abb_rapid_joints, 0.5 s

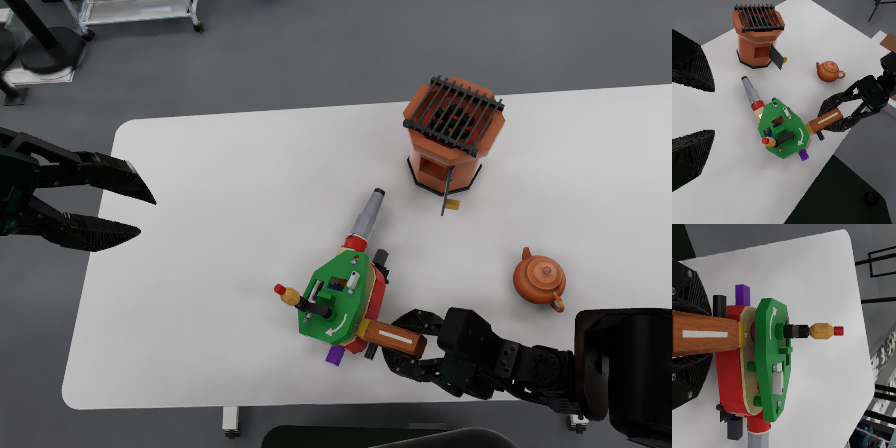R joints -75 -65 114 -134 -59 15 -12, 314 -16 104, 32 71 -62, 92 -39 3, 32. L joints -110 88 -92 -112 27 -23 -78, 388 259 384, 15 -55 -82, -64 58 -51, 38. Camera 155 -3 854, 42 9 -90, 3 -100 -9
T_ROB_R: MoveAbsJ [-74.7,-64.5,113.6,-134.0,-58.8,15.4,-12.4], vmax, fine, tool0;
T_ROB_R: g_MoveTo 31.8;
T_ROB_L: MoveAbsJ [-109.9,87.9,-92.4,-111.8,27.0,-22.7,-77.8], vmax, fine, tool0;
T_ROB_L: g_MoveTo 37.7;

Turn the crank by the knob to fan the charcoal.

T_ROB_R: MoveAbsJ [-56.7,-63.0,118.4,-110.3,-40.6,-23.9,-6.7], vmax, fine, tool0;
T_ROB_R: g_MoveTo 0.0;
T_ROB_L: g_MoveTo 37.9;
